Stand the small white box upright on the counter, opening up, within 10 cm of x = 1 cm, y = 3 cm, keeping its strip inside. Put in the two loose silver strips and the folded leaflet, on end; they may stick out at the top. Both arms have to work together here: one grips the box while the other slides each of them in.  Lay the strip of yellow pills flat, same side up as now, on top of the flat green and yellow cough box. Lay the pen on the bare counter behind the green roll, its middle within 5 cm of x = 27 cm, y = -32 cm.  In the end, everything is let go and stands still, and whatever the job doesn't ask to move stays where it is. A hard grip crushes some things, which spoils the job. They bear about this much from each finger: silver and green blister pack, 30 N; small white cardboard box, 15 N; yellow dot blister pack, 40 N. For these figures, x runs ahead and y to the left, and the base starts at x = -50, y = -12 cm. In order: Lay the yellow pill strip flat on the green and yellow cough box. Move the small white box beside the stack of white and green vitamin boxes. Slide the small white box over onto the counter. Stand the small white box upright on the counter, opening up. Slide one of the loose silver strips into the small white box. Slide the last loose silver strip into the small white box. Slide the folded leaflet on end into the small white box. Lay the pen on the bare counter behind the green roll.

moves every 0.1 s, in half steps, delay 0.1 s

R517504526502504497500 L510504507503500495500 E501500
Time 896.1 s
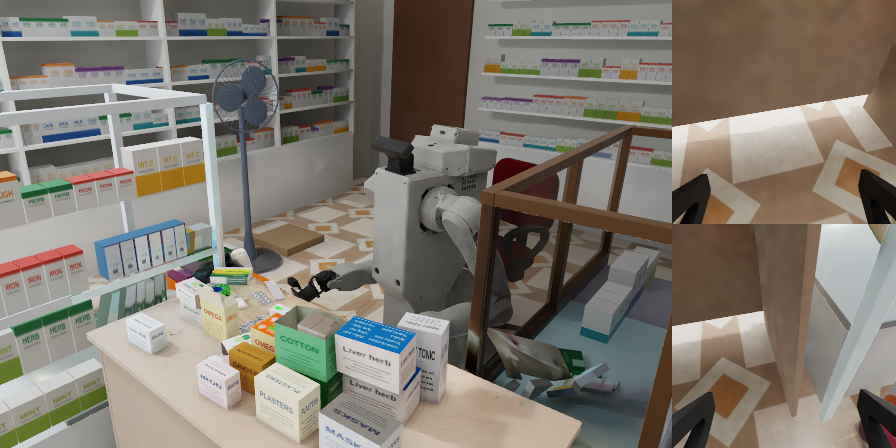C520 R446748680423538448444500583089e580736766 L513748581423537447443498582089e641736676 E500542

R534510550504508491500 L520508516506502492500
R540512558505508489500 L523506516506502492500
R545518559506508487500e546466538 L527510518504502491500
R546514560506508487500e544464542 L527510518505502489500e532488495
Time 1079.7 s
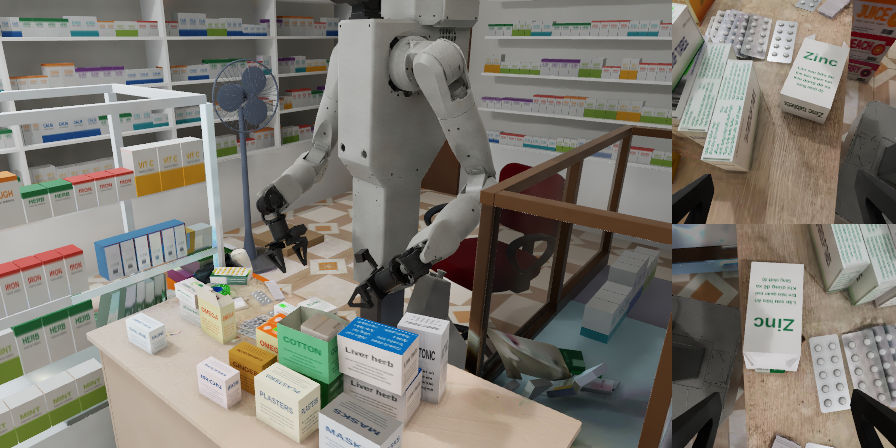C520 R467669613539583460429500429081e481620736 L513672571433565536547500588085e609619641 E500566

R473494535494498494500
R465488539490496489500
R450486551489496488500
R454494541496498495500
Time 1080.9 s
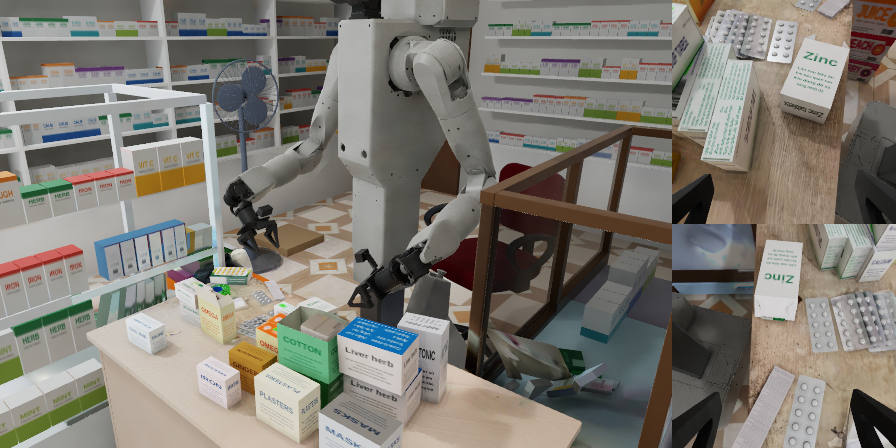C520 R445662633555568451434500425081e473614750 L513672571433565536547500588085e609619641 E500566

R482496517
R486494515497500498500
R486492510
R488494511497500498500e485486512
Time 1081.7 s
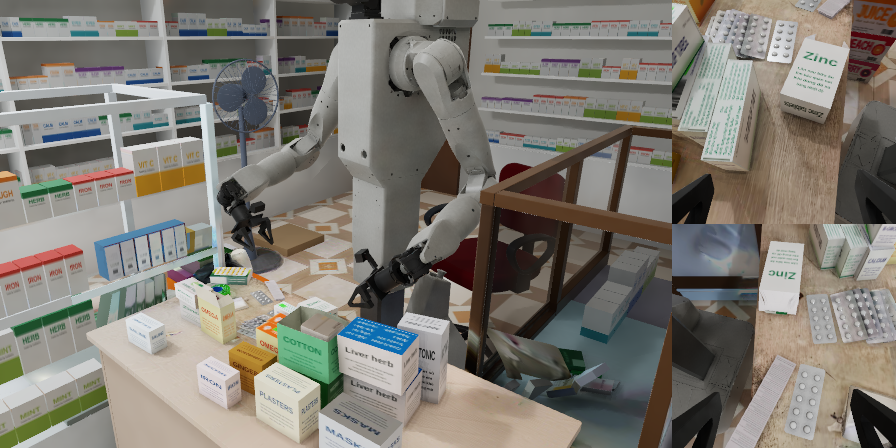C520 R440661638558565450435500424081e470612752 L513672571433565536547500588085e609619641 E500566

hold
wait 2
L481494521491502492500
L461490541483506482500
L456486545485508483500
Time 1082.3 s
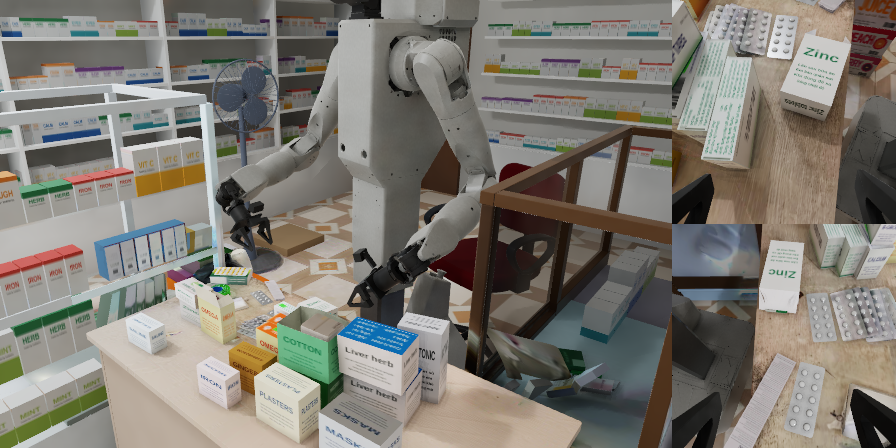C520 R440661637558565450435500424081e470612752 L512671573436569534548501588085e609619641 E500566

L454488544486508481500
L458494539480506475500
L463492531484506485500
L458488532484508485500
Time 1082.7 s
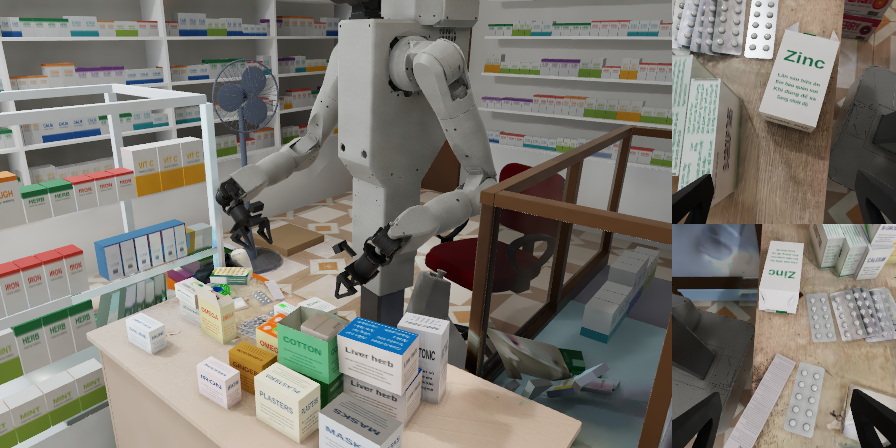C520 R439661637558564450435500424081e470612752 L503671583450581530554503584085e608619642 E500566

L463498528478508476500
L452500540474512471500
L443494547476512475500
L450502532474510474500
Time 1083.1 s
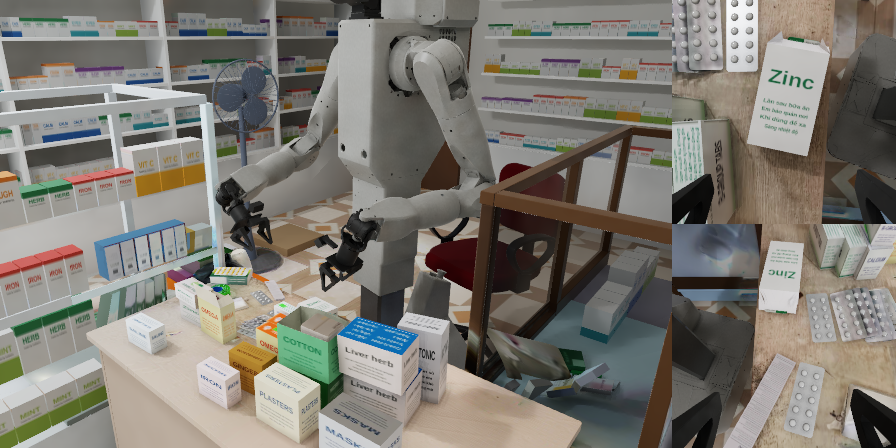C520 R439661637558564450435500424081e470612752 L495672591467592520560505580085e604620639 E500566

L454508530475510472500e463514447
L459520523475510472500e456512443
L463532516474510471500
L470536509474508474500
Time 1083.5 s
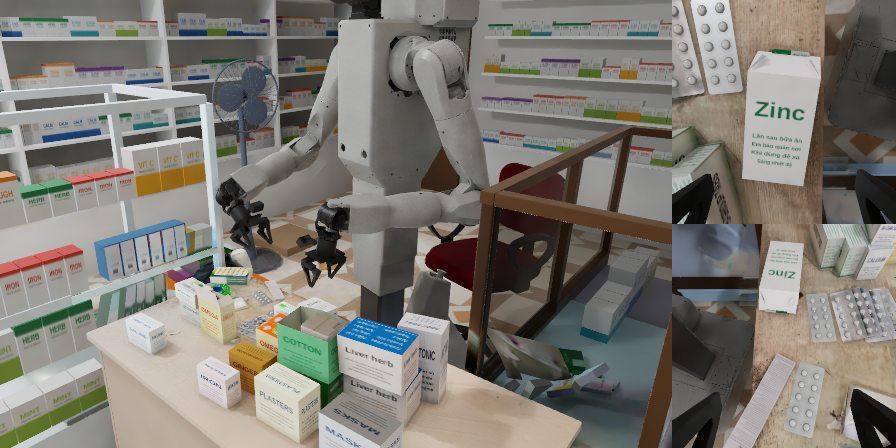C520 R439661637558564450435500424081e470612752 L487675600487599506568504574085e597623632 E500566

L474530507480508480500
L477522509485506483500
L484512502492502490500
L484510502493502493500e470502521
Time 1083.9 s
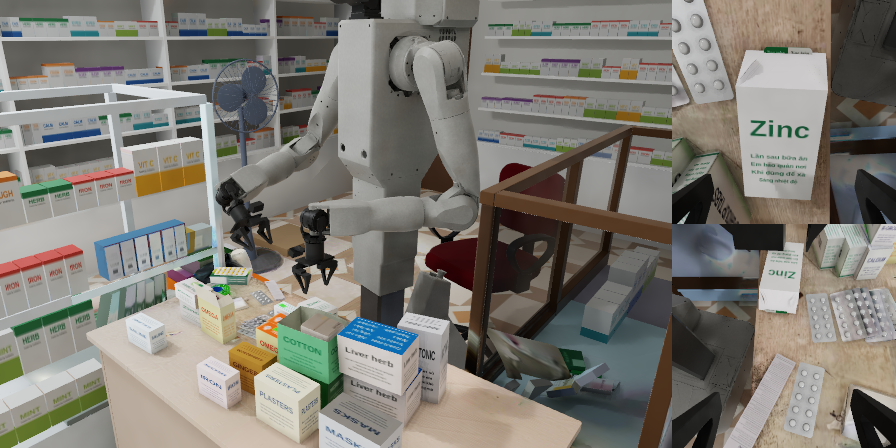C520 R439661638558564450435500424081e470612752 L483682602503600492572503569085e588625628 E500566

L487508506493502493500e470502531
L486512515494504491500
L487510516495504492500
L487506506493504493500e474500526
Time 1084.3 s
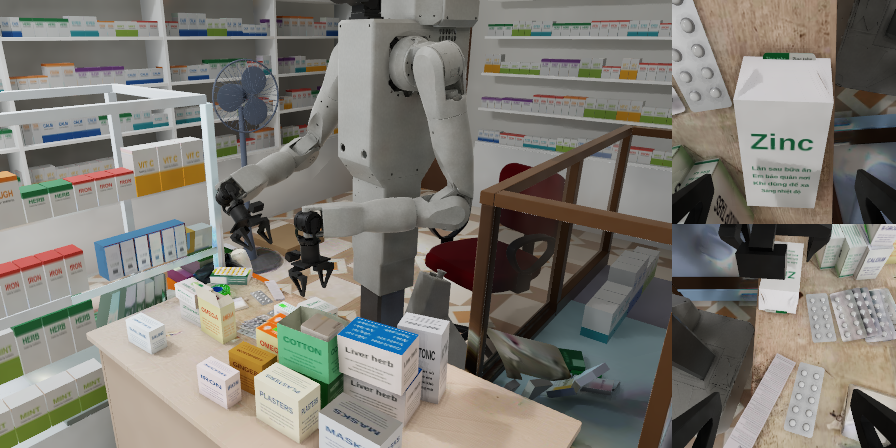C520 R439661638558564450435500424081e470612752 L482684603508599489573502568085e584626631 E500566

L488506504493502493500e473500535
L488508511494500494500
L492506516
L494500506
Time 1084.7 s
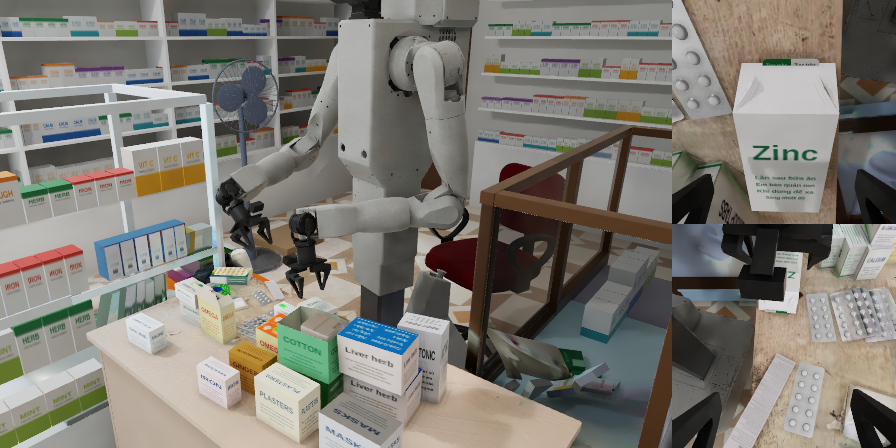C520 R439661638558564450435500424081e470612752 L481686604512598484575502567085e580626635 E500566

L496496499e493498514
L498496496e494498513
L497496501
hold
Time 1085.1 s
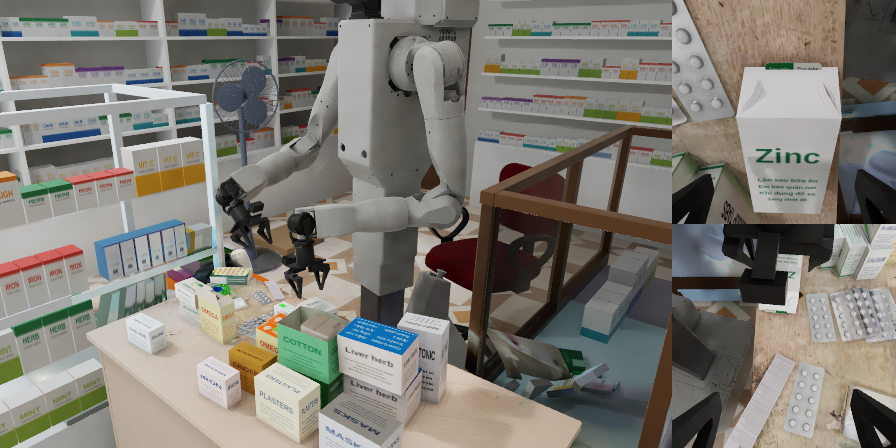C520 R439661637558564450435500424081e470612752 L480686604513598483574502567085e578626636 E500566

hold
L501518506494502494500
L500534507488502490500
L500532512489500491500
Re502498501 L494510506e489498510
